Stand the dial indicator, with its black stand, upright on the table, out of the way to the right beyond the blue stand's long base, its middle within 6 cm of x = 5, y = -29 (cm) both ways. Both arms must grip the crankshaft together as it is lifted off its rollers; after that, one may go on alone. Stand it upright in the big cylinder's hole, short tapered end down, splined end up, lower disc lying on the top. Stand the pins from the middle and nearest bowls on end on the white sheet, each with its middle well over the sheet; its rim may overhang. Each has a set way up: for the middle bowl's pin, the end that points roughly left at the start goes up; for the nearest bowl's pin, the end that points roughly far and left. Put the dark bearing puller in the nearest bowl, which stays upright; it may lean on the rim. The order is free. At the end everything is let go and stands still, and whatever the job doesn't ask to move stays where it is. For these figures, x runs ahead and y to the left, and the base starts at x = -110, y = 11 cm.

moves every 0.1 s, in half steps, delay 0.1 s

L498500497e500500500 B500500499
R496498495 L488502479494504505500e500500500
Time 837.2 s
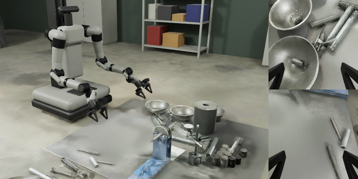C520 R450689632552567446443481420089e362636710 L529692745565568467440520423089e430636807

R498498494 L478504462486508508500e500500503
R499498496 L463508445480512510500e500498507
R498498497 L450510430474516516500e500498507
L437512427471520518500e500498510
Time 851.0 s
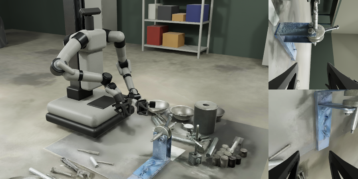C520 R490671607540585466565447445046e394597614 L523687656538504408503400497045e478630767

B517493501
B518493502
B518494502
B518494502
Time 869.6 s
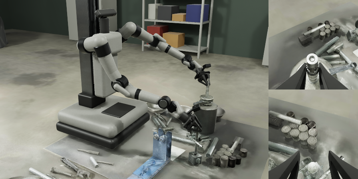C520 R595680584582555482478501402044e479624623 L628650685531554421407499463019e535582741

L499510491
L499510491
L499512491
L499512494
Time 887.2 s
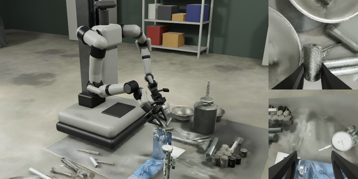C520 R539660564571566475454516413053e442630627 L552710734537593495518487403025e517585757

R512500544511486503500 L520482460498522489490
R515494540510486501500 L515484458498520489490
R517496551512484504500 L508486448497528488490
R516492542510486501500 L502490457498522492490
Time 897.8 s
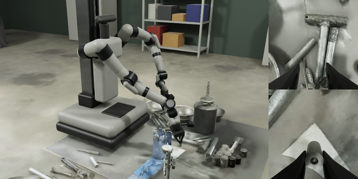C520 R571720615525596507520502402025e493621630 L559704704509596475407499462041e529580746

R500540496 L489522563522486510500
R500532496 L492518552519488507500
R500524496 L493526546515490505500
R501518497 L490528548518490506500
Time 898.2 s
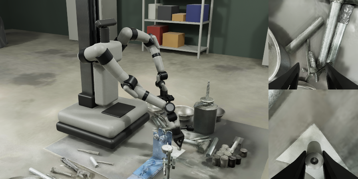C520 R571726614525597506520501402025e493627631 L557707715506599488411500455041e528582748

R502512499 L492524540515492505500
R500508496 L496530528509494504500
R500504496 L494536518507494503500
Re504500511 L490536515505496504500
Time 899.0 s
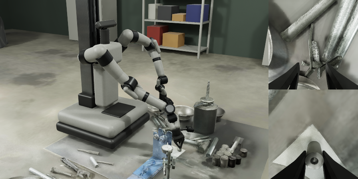C520 R571727614526597505520500402025e493629631 L555717723502600498413501450041e530589746

Re503498510 L501516497
Re503498510 L503516498
Re503498510 L503518498
Re503498510 L502514499
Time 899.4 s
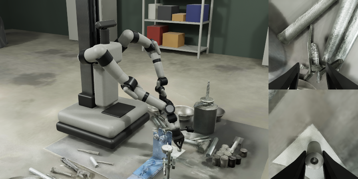C520 R571727614526597506520500402025e493629631 L555719723502600498413501450041e530591745

Re505498509 L501508497
Re505498509 L502504499
Re503498510 L504502500
Re503498510
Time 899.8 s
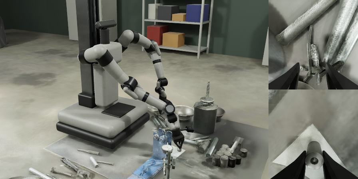C520 R571727614526597506520500402025e493629631 L555720723502600498413501450041e530592744

Re505498509
Re505498509
Re505498509
R501502502498500501521 L499506498501500502493
R500502500498500501521 L499508498501500502493
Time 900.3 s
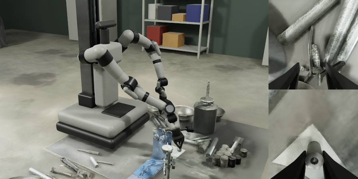C520 R571727613526597505520500402026e493629631 L556720723502600498413501450039e530593744

R501500502500500500519 L499514498500500500494
R497504499 L497520499
R497504499 L497524499
L500526496
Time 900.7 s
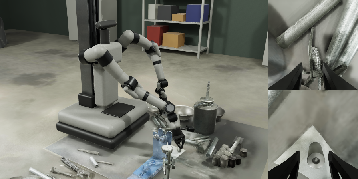C520 R572727614526596505520500402044e493629632 L556723723502600499413501450032e531595743

R497496499499500503500 L500528496
R497490499499500505500 L499528498
R500474500498500508500 L496528498
R505464497498498508500 L496526498
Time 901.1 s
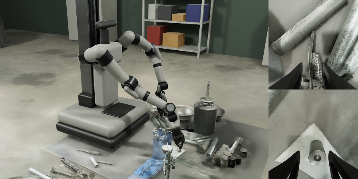C520 R571726615523597505519501402044e494627631 L557728723503600499413502450032e531599742

R509468495496498505500 L496520498
R504474491496500505500 L496514498
R498480492497500507500e501496495 L497512499
R500480493496500505500e499502498 L497510499
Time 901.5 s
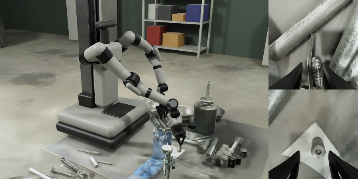C520 R571720615518598505520501402044e496622629 L557731722503600499413502450032e531602740

R501484495498500504500 L496510498
R497490495499502505500 L498508497
R498486497499500505500 L498508497
R502484499 L497508499
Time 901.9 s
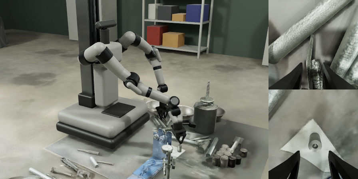C520 R571718613514599503520500402044e496622629 L557732722503600499413502450032e531603740

R505486501499500503500 L498508501
R504490495e501506509 L499504498501500502469
L499502498501500502469
R497508507 L498502501500500500478
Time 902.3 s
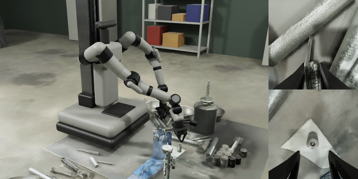C520 R572715613513599502520499402044e497621630 L556733722503600499413502450023e531604739

R498506504 L499502503500500500478
R500502504 L499502503501500502478
hold
hold
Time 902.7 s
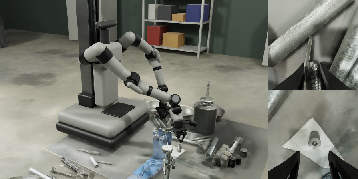C520 R571715614512599502520500402044e497622631 L556733722502600499413501450023e532604739

hold
hold
hold
hold
hold
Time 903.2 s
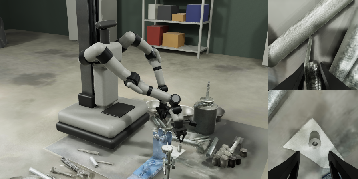C520 R571715614513599502520500402044e497622631 L556733722502600499413501450023e532604739

R501496502 L498498501497500499490
R500490504 L498496501495500496490
R501476506 L502490496489500493490
R501460506e473522460 L500484496486500492490
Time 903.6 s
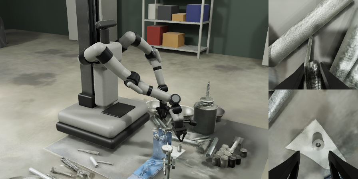C520 R572714615513599504520501402044e496622630 L557733722503600497413501450023e531604740

R498448513499500498500e457548449 L498476492483500491490
R489450509499498498500e452554447 L504472491482500490490
R471468499500498496500 L511470487488498491490
R469474502503498489500 L515464479491500494490
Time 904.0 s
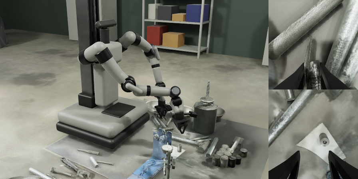C520 R573701619518598504521500402044e488629624 L555729722507599486413500450023e530599744

R458486523511494484505 L519460470494500494490
R452490524515492482505 L521456464496500493490
R448494522514492480505 L516448472501498497490
R450494525514492480500 L510446482504498500490
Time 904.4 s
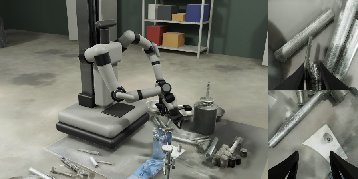C520 R568696624531594513526504404048e475639618 L557722717509598484413500451023e529594746

R465502519507494489500 L510462489
R467500520509494488500 L512462493503498498490
R466486530513492478500 L502454499507498503490
R462486530513492478500 L504456495505498501490
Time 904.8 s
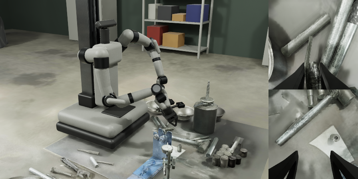C520 R562692628543588521532507405050e462647616 L558714716507599489413500450023e529589746

R458500523512492486500e433526489 L510466494502498499490
R472500512508494490500e455514487 L503484493
R485498502502498492500 L500494496
R493500500 L499498494
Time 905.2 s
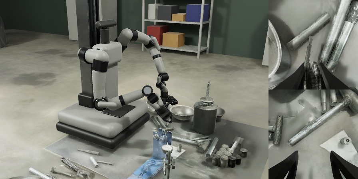C520 R556690633551580531538511408050e450651615 L559709716506599491413501450023e529584747

R495502499 L499498494
R497506495 L499498494
R499506494 L501498495
R500506496 L503498498
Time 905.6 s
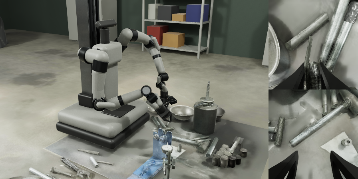C520 R556689634552579531539511408050e449652616 L558709716506599491414500450023e528584747

R500504496
R499504498
R499504498
hold
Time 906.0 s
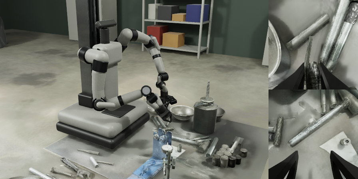C520 R556689633552580530538510408050e449652616 L558708716506599491414501450023e528584747

hold
R497498502502500496500 L499502510500502500490
R494494506503498493500 L498502520501504502490
R488488512508496486500 L493504546504506502490
R485480518511492479500 L493504565504508502490
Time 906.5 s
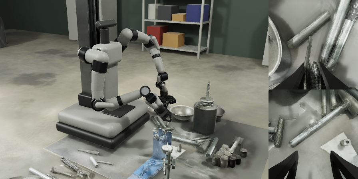C520 R555688633555577532539510409050e446653616 L558708718506599491413501451023e528583748

R479482520514492477500 L489506579505510501490
R476484526515490479500 L493504586505510501490
R478486525513492483500 L493504570505508501490
R479484524513492483500 L491506571507506503490
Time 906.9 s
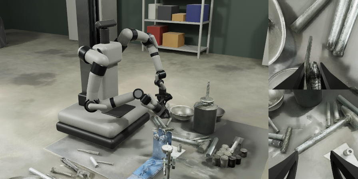C520 R552682637566563541546510412050e435655618 L556708733505600493410502457023e524580752

R481478523514490477500 L488508573505508504490
R480484521512490481500 L490506572505508504490
R477486523513490483500 L485510577507508503490
R478476525514490477500 L485512577505510504490
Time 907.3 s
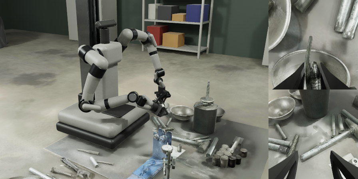C520 R550678640572550549551510415050e428656621 L556709743505600495408502462023e523579753

R482482520512492481500e465498500 L487510564505508504490
R478482525514490480500e465496500 L487522559507504503490
R478474522514490473500 L487536548505506504490
R476480522514492477500 L488550538503504505490
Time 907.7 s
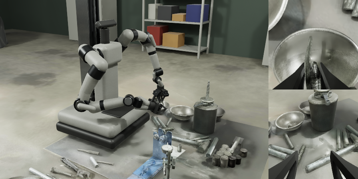C520 R547672643576532557558508419050e421656622 L554711755504600497406503465023e522580754

R478488525514490485500 L495552515
R486490515509492488500 L499548498
R492492510504496491500e490496492 L496540498
R492500510504496495500e493496488 L497532502
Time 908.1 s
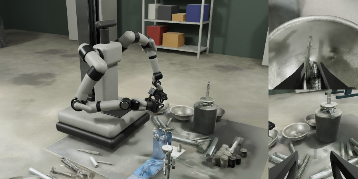C520 R544667647576518562562506422050e416656625 L553720758502600498406501467023e524588753

R494502506 L499524505
R498498504 L499522505
R499496505502498496500 L502520503
R499498505 L502514503
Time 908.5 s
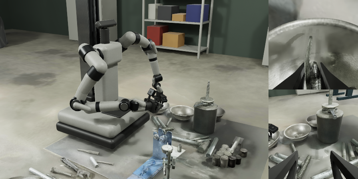C520 R543668647576516563563506422050e415656624 L552724758501600498405501467023e525592751

R499498505e501496486 L500514504
R498504504e500496481 L500518504
R499504503 L500516504
L502510503
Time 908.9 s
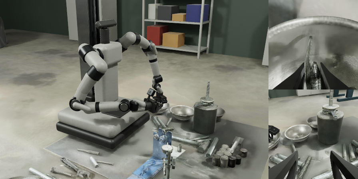C520 R542668647576515563563506423050e415655622 L552726759501600498406501467023e525594751

L503506501
L504504502
L504504502
L504504502
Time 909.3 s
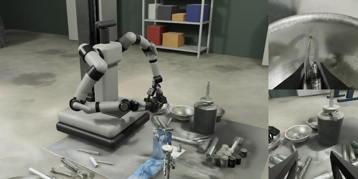C520 R542667647576515563563506423050e415655622 L552726759501600498406501467023e526595751

L501504502
hold
hold
hold
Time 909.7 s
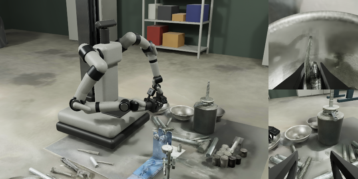C520 R542667647576515563563506423050e415655622 L553727759502600498406501467023e526595751

hold
L500502500500502500524
L500502500500502500524
L500502500500500500520
hold
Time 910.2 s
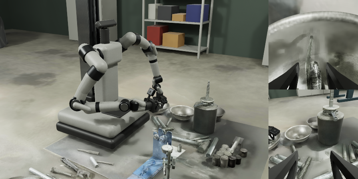C520 R542667647576515563563506423050e415655622 L553727759502600498406501467044e526595751

hold
hold
L499488498
L499476498
L502452496500502500500
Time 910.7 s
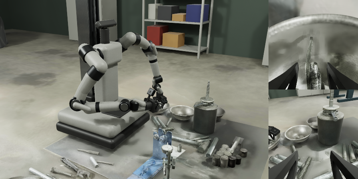C520 R542667647576515563563506423050e415655622 L553726758502600498406501467044e525593751

L505432504503504501500
L520428495503512501500
L535434481502518499500
L548456467502526499500
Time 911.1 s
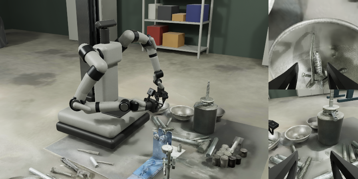C520 R542667647576515563563506423050e415655622 L557712756502600499403502474044e524583753

L551474457500530500500
L536488467500522500500
L540492469502522499500
L549490466503528501500
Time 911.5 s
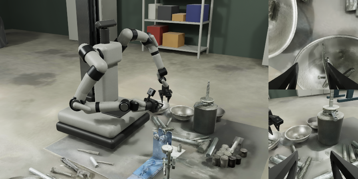C520 R542667647576515563563506423050e415655622 L563709750501600498401501490044e525580751

L549490466502524499500
L550490456499526498500
L550490458501530502500
L546490468500524500500
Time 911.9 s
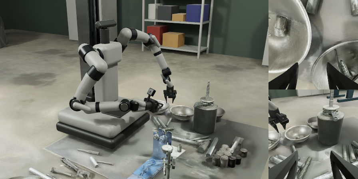C520 R542667647576515563563506423050e415655622 L573707742500600500401500511044e528582747

L549488461499524498500
L541492468503526501500
L543492467503524501500
L529494475500514500500
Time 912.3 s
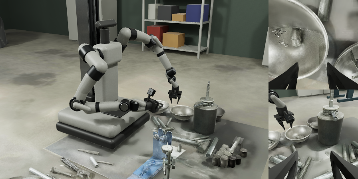C520 R542667647576515563563506423050e415655622 L581705736501600500403501525044e530583744

L520496483500510500500
L518496487500512500500
L524494490502512499500
L520496486502510499500
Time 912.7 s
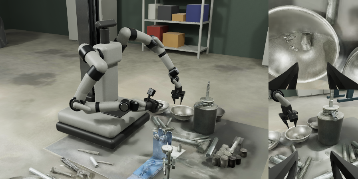C520 R542667647576515563563506423050e415655622 L586704732501600500406501534044e532584741

L516496488500508500500
L511496491501508502500
L511496496503506501500
L512498493502506499500
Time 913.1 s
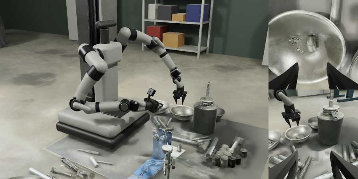C520 R542667647576515563563506423050e415655622 L589704730501600500408501538045e533585739

L515496491500508500500
L511496496
L504498500
hold
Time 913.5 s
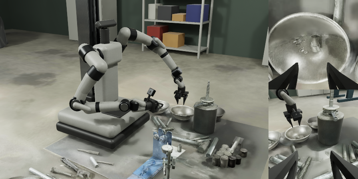C520 R542667647576515563563506423050e415655622 L591703728501600499409501542045e534586738

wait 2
L499510503
L501520502
L501542502500498500500
L494562501500496500500
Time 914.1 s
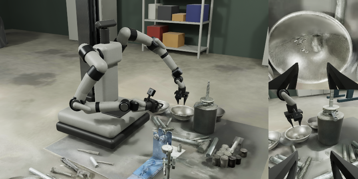C520 R542667647576515563563506423050e415655622 L592705729501600500409501542044e534588737

L491576501
L493578500500498500500
L495554499
L491548496
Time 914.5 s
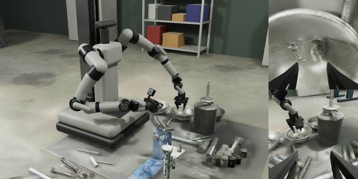C520 R542667647576515563563506423050e415655622 L591719729500600501408500540044e536599732

L499546498
L500544500
L492532498
L495526496
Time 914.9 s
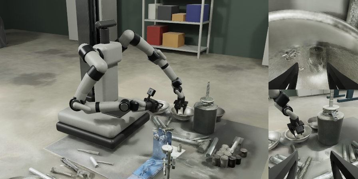C520 R542667647576515563563506423050e415655622 L590726729500600501408500540045e536606728

L503524498
L500526500
L495526499
L495522499
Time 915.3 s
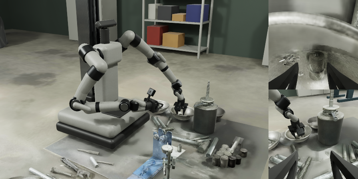C520 R542667647576515563563506423050e415655622 L591729729501600501408501540045e536610725

L497514499
L497514499
L501516502
L498518501
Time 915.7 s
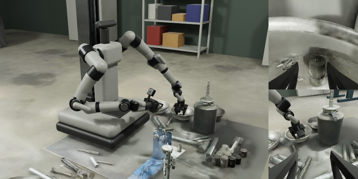C520 R542667647576515563563506423050e415655622 L592731729502600501408502540045e536613723

L493514500498498501460
L492508498498498501460
L498504501500498500471
L499502503500500500474
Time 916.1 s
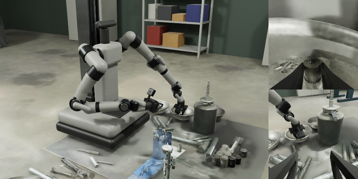C520 R542667647576515563563506423050e415655622 L592733729502600500408502539027e535615721

L498502501500500500474
L498504501500500500474
hold
hold
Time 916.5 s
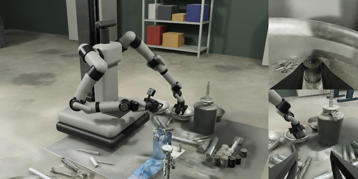C520 R542667647576515563563506423050e415655622 L591733729502600500408501539027e535615721

hold
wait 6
L498492501
L498480501
L503454498
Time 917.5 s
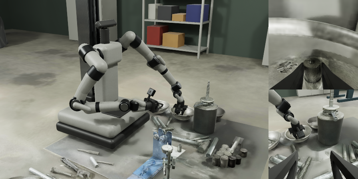C520 R542667647576515563563506423050e415655622 L590732729500600500408500539027e535613723

L511430498
L522410494493496497490
L522404494491494496490
L509420488482490501490
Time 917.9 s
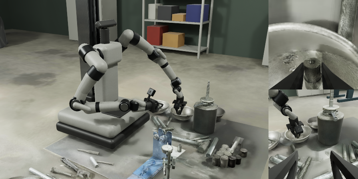C520 R542667647576515563563506423050e415655622 L588721727499600497408500539027e536602730

L497436479474488507490
L488452472469486511490
L488456465467484511490
L487460459464484510490
